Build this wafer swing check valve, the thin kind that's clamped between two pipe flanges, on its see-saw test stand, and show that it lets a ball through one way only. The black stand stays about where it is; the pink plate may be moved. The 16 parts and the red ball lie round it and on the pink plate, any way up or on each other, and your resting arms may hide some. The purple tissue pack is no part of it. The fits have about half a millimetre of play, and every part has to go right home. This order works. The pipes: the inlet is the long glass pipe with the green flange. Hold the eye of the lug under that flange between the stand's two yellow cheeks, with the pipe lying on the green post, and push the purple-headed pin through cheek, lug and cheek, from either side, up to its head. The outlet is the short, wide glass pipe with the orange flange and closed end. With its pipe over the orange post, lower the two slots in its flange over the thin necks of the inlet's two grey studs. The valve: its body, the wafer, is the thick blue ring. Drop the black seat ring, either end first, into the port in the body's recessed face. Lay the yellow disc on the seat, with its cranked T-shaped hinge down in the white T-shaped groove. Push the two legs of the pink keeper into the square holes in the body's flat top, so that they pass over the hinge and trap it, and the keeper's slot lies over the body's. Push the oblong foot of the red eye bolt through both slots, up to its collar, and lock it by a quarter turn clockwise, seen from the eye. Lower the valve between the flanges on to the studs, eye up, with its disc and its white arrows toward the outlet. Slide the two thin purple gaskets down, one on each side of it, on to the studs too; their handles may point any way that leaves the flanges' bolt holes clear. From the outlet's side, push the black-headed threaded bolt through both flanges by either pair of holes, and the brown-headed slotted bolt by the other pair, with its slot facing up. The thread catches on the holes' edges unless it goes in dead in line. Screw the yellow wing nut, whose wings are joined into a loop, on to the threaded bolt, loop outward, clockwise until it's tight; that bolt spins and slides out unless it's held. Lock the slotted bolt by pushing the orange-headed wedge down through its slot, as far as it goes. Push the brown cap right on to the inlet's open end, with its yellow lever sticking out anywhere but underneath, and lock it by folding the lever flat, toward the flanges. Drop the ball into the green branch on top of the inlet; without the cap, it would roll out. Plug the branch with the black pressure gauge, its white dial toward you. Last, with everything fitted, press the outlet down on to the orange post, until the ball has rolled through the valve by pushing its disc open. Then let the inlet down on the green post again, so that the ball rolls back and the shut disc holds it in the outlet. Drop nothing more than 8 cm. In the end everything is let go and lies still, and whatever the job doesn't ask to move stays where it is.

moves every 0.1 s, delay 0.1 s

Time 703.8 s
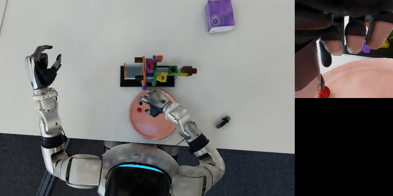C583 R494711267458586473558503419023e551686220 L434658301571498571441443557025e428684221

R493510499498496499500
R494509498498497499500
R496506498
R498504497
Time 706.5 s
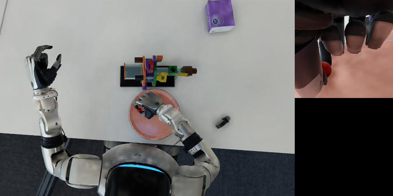C583 R490720265460586469562500421016e548688220 L434658301571498571441443557025e428684221

R500500500500500500487
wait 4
R501486500
R502473500
R513459501500502500490
R523454501500504501490
R534452503500509502490
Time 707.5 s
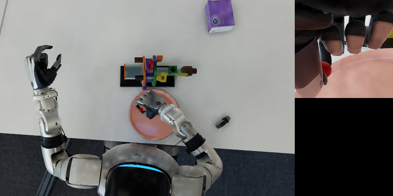C583 R493711265462587469561499421016e550686220 L434658301571498571441443557025e428684221

R537451505501513504490
R537453509502517506490
R536456512503519507490
R534462516504520508490
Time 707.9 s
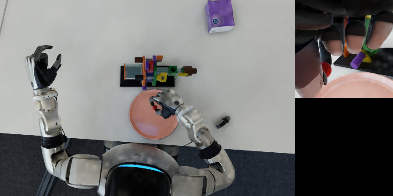C583 R506697267455586476548501412016e557681215 L434658301571498571441443557025e428684221

R533465518504521507490
R531470522503518506490
R531474526501515504490
R528480525500511503490
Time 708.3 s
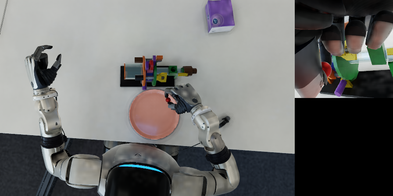C583 R516685273444582490527507404016e560678213 L434658301571498571441443557025e428684221

R523489531497505501490
R519497536496499499490
R516502538495495497490
R509512533494496498490
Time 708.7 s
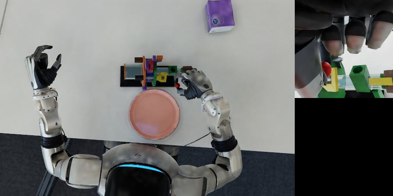C583 R523681285444582492524507403016e561676222 L434658301571498571441443557025e428684221

R502516528496498499490
R498517523
R500514520499500499490
R501510517
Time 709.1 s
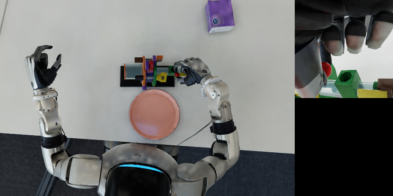C583 R522686294444582485528502404016e559675231 L434658301571498571441443557025e428684221

R502505511
R501504508
R500503507
R499504508
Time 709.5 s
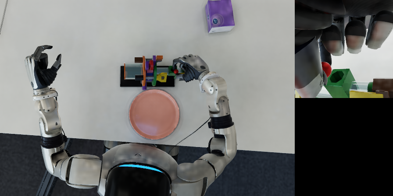C583 R522689297445582484528500404016e557675234 L434658301571498571441443557025e428684221

R500503507502501501490
R500503507
R500503507
R500502506
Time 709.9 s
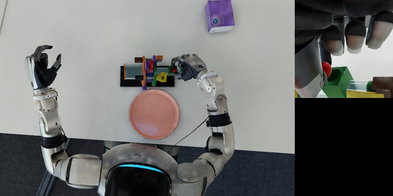C583 R521692298444581485528501404016e556676235 L434658301571498571441443557025e428684221

R501499505
R501497504
R501496503
R501495503
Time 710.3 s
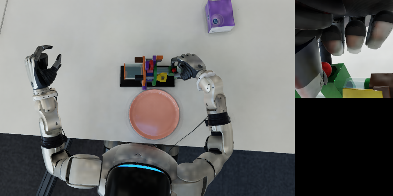C583 R521693299444581485527501404016e555676235 L434658301571498571441443557025e428684221

R501495503
R501495503
R501496502
R501497502
R501497502
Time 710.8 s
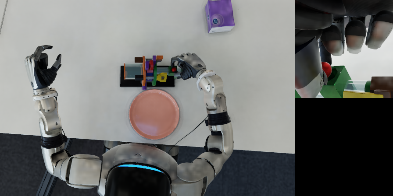C583 R521693299444582485527501404015e555676235 L434658301571498571441443557025e428684221

R501498501
hold
hold
hold
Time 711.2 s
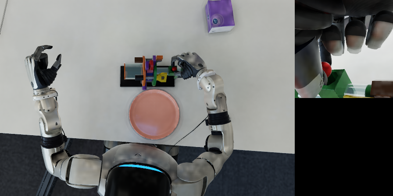C583 R521692300444582486527502404015e555676235 L434658301571498571441443557025e428684221

hold
R500502500
R500504501
R500505501
R499506500
R499504500
R498503499
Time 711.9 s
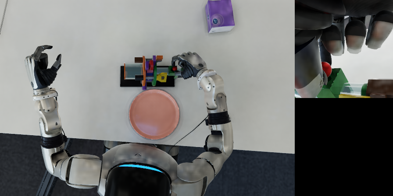C583 R522693300444582487527503404015e555676236 L434658301571498571441443557025e428684221

R499503499
R498502499
R498502499
R499502499
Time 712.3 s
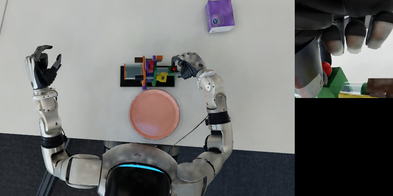C583 R522693300444582486527502404015e555676236 L434658301571498571441443557025e428684221

hold
hold
R500501499500500500514
R500501499500500500513
R500500499499500500510
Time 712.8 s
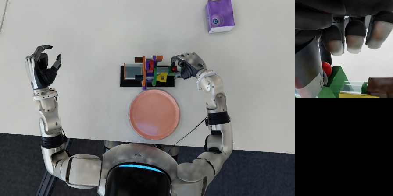C583 R521693300444582487527503404018e555676236 L434658301571498571441443557025e428684221

hold
hold
hold
hold
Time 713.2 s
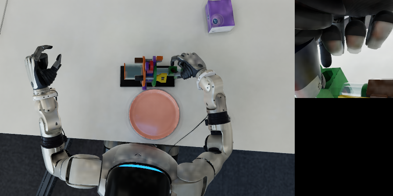C583 R521693300444582487527503404021e555676235 L434658301571498571441443557025e428684221

hold
hold
hold
hold
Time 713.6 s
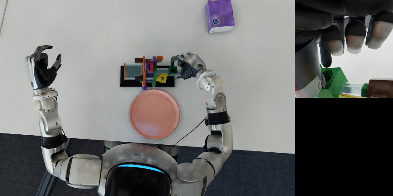C583 R521693300444582486527502404021e555676236 L434658301571498571441443557025e428684221

hold
hold
R507491501
R514481502501500499500
R522481492504498495500
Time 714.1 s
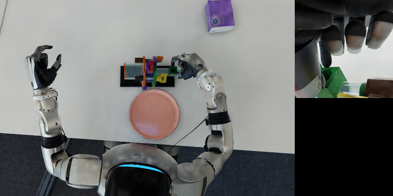C583 R523693300446582484527500404021e556675235 L434658301571498571441443557025e428684221

R525484482508496491500
R520489479508495491500
R517491477509494490500
R519495475510493489500
